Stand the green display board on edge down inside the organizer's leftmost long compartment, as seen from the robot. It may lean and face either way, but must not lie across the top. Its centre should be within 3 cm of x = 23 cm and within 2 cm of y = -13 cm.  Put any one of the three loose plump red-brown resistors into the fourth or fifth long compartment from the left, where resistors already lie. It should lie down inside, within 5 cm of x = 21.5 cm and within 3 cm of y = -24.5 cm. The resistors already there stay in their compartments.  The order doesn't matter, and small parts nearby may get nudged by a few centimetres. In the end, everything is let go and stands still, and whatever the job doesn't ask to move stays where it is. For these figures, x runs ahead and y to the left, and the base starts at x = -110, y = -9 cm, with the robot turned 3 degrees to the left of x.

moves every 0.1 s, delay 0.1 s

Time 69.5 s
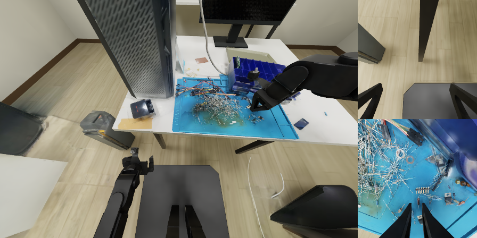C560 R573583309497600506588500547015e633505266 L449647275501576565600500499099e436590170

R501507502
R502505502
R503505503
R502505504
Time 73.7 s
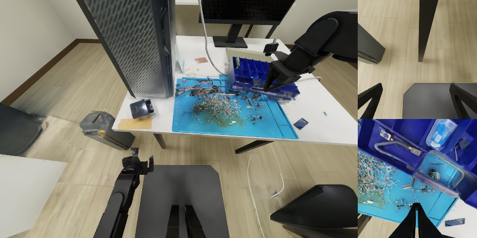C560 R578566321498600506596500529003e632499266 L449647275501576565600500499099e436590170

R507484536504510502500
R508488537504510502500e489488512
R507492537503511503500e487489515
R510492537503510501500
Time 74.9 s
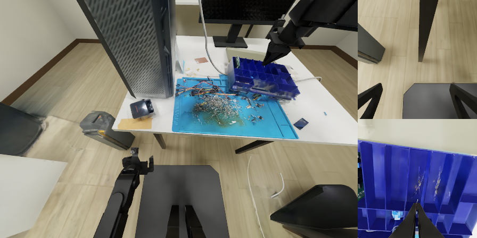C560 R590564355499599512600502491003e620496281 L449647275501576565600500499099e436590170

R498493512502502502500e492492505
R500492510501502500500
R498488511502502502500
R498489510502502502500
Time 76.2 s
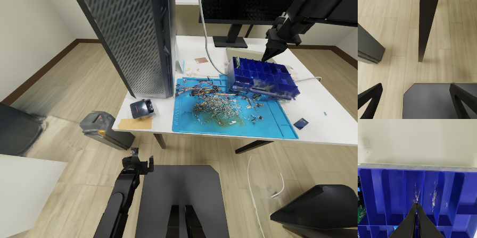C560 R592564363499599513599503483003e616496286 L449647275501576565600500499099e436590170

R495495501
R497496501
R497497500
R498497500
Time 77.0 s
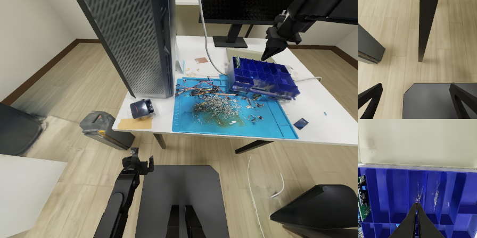C560 R591563363498599514599504484003e616496286 L449647275501576565600500499099e436590170

R499508500
R499515500
R499519499
R500518497
R500515497
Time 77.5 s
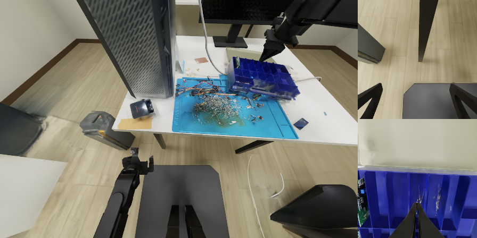C560 R591566364498599515599504484003e616497286 L449647275501576565600500499099e436590170

R501513499
R501515498
R501516498
R501515499
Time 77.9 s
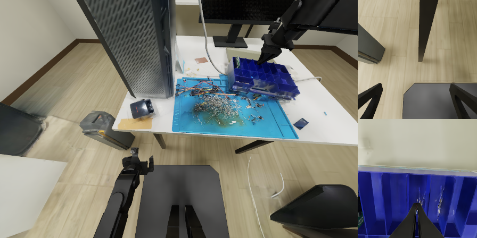C560 R591569364498599515599504485003e616498287 L449647275501576565600500499099e436590170

R501514499
R502512498
R502509499
R502507499
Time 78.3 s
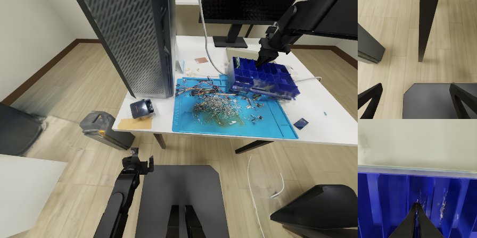C560 R590571363498599515599504485003e616499287 L449647275501576565600500499099e436590170

R503506499
R503507499
R503507499
R503505499
R503501500
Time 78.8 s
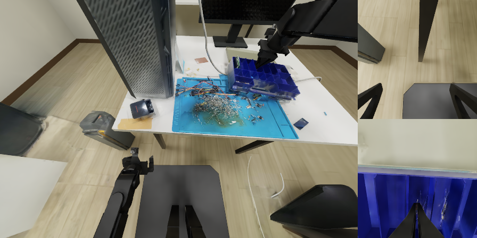C560 R590573363498599514599504485003e616500288 L449647275501576565600500499099e436590170

R502501501
hold
hold
hold
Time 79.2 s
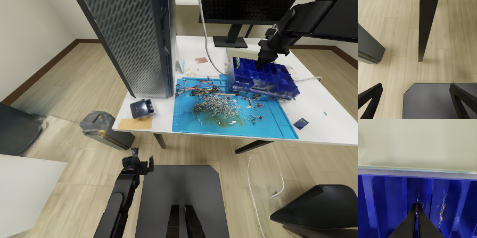C560 R591573363498599514599504484003e616500288 L449647275501576565600500499099e436590170

R500500499500500500514
R500500500500500500508
hold
hold
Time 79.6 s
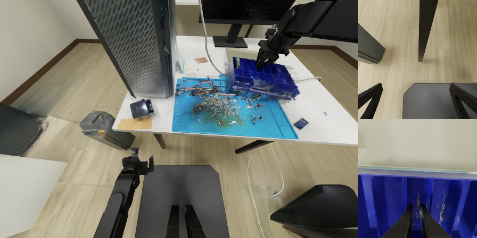C560 R591573363498599514599504484012e616500288 L449647275501576565600500499099e436590170

hold
hold
hold
R500489499
R500478499
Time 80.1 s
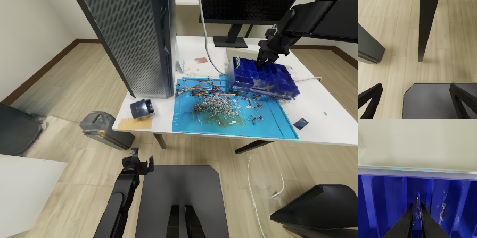C560 R591573363498599514599504484011e616500287 L449647275501576565600500499099e436590170

R500456501
R501439502
R501457503
R501484502
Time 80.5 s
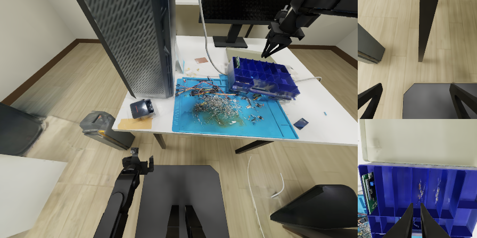C560 R590557363497599514599506484011e615494286 L449647275501576565600500499099e436590170

R502502498
R502503498
R501502498
R502502498
R501502498
hold
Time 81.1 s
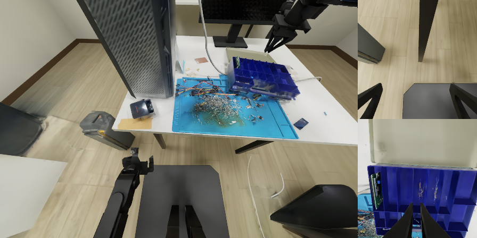C560 R590555364497599515599505484011e615492285 L449647275501576565600500499099e436590170

hold
hold
hold
hold
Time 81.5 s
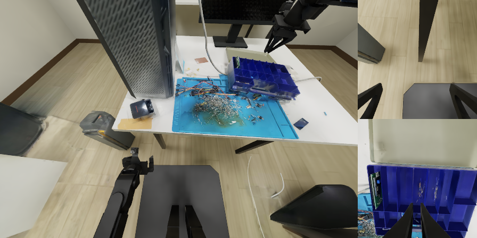C560 R590555363497599515599505485011e615492285 L449647275501576565600500499099e436590170

hold
hold
hold
hold
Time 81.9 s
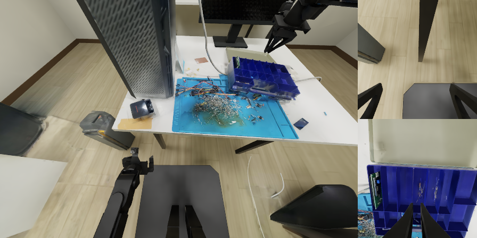C560 R590555363497599515599505485011e615492285 L449647275501576565600500499099e436590170

hold
hold
hold
hold
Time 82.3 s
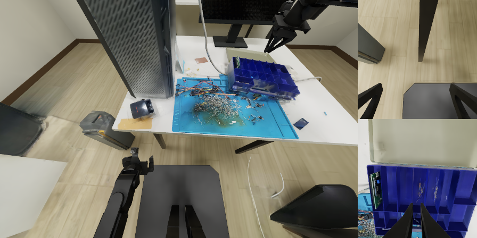C560 R590555363497599515599505485011e615492285 L449647275501576565600500499099e436590170

done
